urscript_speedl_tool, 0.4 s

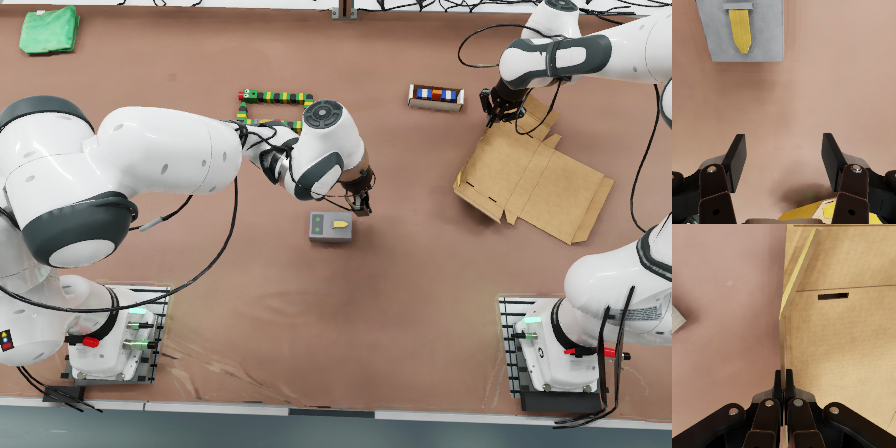R 421 1035 681, -12 98 -17, 83 1 -56, 4. L 70 974 426, 27 96 -3, 4 2 100, 62. Camera 1094, -1 94 35, 100 1 0

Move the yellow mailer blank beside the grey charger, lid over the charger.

speedl(in_tool([-0.005, -0.011, 0.001, 0.08, 0.00, 0.35]), a=5) # right
rq_move(255) # right
speedl(in_tool([-0.082, -0.079, 0.024, 0.00, 0.00, 0.00]), a=5) # left
rq_move(76) # left
